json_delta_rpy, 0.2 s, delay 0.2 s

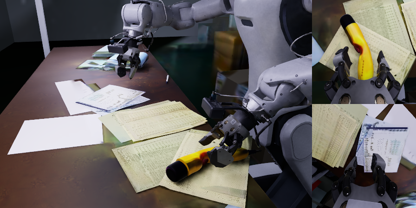R 503 -176 120, 24 29 -93, 77 -64 0, 42. L 334 276 40, 71 -3 -70, -5 -100 0, 79. Camera 585 811 433, -19 -90 -40, -98 20 0

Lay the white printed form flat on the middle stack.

{"right": {"position": {"x": -3.9, "y": -5.5, "z": -34.8}, "rotation": {"roll": -5.3, "pitch": 4.5, "yaw": -0.5}}, "left": {"position": {"x": 5.8, "y": 12.0, "z": 39.7}, "rotation": {"roll": 0.1, "pitch": 5.4, "yaw": 0.0}}}
